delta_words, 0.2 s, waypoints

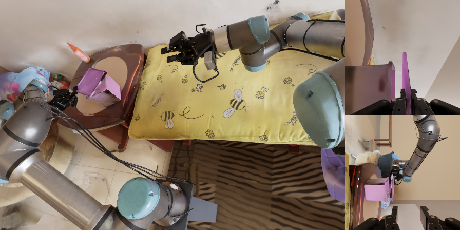R -267 506 534, -100 0 9, 0 -100 0, 40. L -784 577 587, 89 0 46, 0 -100 0, 10. Camera 729, -39 80 47, 90 44 0

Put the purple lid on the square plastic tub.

R tipaway 0 open 1 L right 2 down 10 tipaway 0 close 10
